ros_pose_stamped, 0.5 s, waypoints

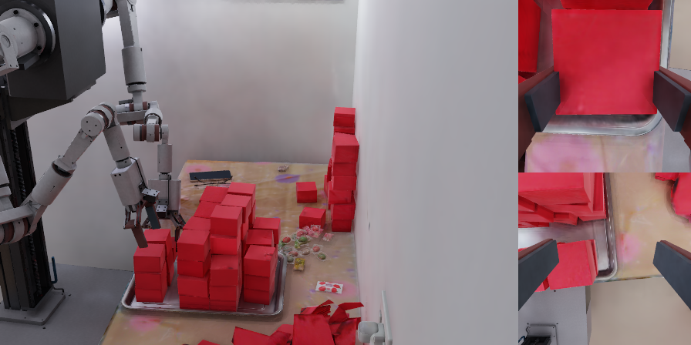R 389 -407 208, 25 1 -97, -3 -100 -2, 78. L 345 -196 51, 5 -34 -94, -99 -14 0, 59. Camera 886 -1699 990, -17 90 -41, 98 18 0
right_pose: {position: {x: 0.3894, y: -0.4074, z: 0.2077}, orientation: {x: -0.992, y: 0.015, z: -0.127, w: 0.006}}
right_gripper: {position: 0.0782}
left_pose: {position: {x: 0.3454, y: -0.1956, z: 0.0506}, orientation: {x: 0.741, y: -0.647, z: 0.134, w: 0.115}}
left_gripper: {position: 0.0594}

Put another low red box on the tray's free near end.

right_pose: {position: {x: 0.3897, y: -0.4074, z: 0.2079}, orientation: {x: -0.992, y: 0.015, z: -0.126, w: 0.006}}
left_pose: {position: {x: 0.3456, y: -0.1999, z: 0.0300}, orientation: {x: 0.741, y: -0.648, z: 0.132, w: 0.115}}
left_gripper: {position: 0.0777}
